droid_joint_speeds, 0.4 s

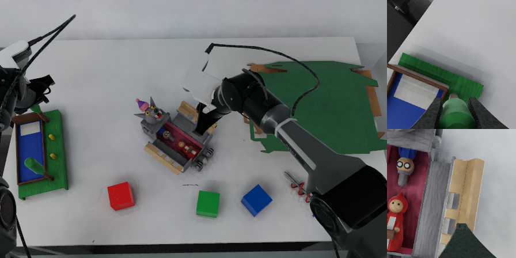R joints 33 114 -91 10 49 -36, 385 -13 115, 26 34 -90, 88 -48 7, 0. L joints 9 100 -77 10 49 -33, 407 399 132, 32 25 -91, 61 -79 0, 22. Camera 4 -3 850, 42 1 -91, 0 -100 -1

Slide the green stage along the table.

[0.00, 0.00, 0.00, 0.00, 0.00, 0.00, 1.00, -0.04, 0.10, -0.16, -0.11, 0.00, 0.25, 0.88]
